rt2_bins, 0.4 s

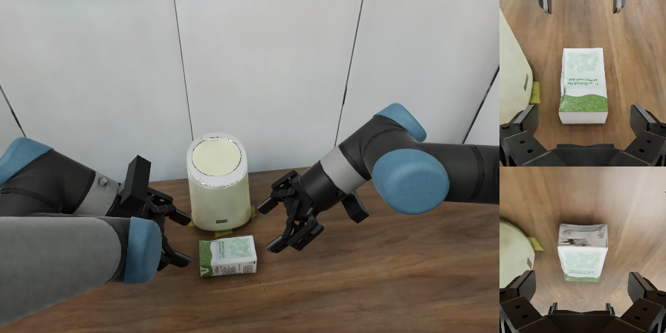R 441 -40 90, 0 71 -70, -100 0 0, 85. L 440 109 84, 0 -71 -71, -100 1 -1, 85. Camera 41 51 569, 77 -11 -63, -15 -99 0

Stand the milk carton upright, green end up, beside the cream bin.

0 128 128 128 128 128 128 0 129 114 115 129 128 129 0
